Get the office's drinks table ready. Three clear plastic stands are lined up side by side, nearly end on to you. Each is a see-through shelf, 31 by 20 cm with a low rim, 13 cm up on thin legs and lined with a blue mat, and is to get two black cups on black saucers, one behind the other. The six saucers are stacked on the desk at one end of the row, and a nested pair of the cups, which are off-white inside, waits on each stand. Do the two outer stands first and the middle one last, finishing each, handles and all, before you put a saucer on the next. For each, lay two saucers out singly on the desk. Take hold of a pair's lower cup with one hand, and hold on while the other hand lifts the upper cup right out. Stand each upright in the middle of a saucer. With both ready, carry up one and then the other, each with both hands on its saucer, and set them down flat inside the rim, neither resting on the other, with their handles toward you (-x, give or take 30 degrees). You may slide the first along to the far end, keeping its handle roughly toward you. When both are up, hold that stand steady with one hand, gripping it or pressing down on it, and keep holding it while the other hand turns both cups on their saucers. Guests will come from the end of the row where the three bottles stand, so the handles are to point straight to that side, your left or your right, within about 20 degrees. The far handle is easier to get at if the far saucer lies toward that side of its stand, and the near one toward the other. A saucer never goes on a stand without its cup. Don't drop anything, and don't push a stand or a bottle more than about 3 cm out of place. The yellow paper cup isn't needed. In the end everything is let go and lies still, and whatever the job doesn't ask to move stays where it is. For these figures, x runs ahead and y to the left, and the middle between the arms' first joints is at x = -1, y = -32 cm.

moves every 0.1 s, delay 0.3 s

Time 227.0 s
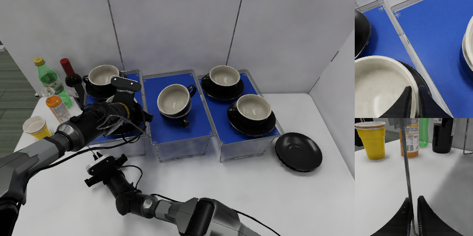C552 R427672345438519576577499563006 L465636365515570570595511469007

L495502486499526500494
L496502485499527499494
L497502485499527499494
L496501486499527499494
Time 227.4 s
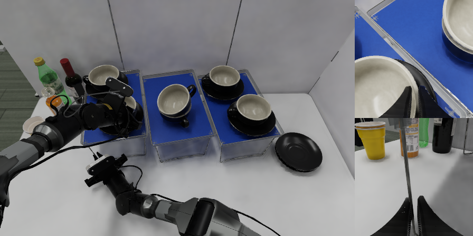C552 R427672345438519576577499563006 L464636362534570563582511444007

L496501487498527499494
L496501489498527499494
L495500490499527498494
L495500490499527498494
